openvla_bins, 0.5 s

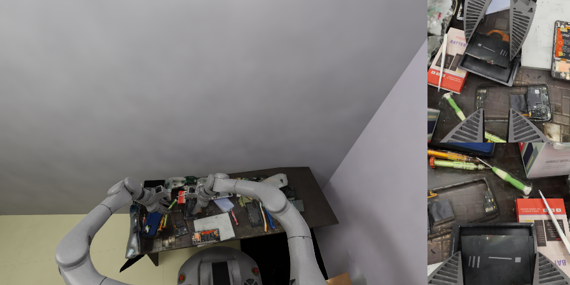R -118 373 1322, -38 54 75, 2 -81 59, 84. L -252 367 1228, 40 51 76, 33 70 -64, 29. Camera 1289, 0 -68 -74

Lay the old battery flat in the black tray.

122 132 133 127 127 126 166 128 128 128 128 128 128 63
